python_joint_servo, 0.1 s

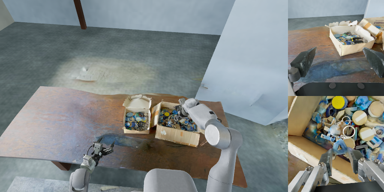R joints -113 -82 42 67 141 -42 -21, 659 -148 144, 24 14 -96, 48 -87 -1, 33. L joints 96 -60 -72 -135 -41 33 23, 420 338 199, 93 -25 -26, -26 -97 0, 88. Camera -52 79 1188, 67 4 -74, 9 -100 3
right.servo_j([-1.973, -1.440, 0.737, 1.176, 2.456, -0.725, -0.373])
right.gripper.move(0.033)
left.servo_j([1.677, -1.054, -1.251, -2.352, -0.718, 0.584, 0.406])
left.gripper.move(0.088)

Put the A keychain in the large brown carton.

right.servo_j([-2.056, -1.430, 0.708, 1.059, 2.378, -0.720, -0.459])
right.gripper.move(0.000)
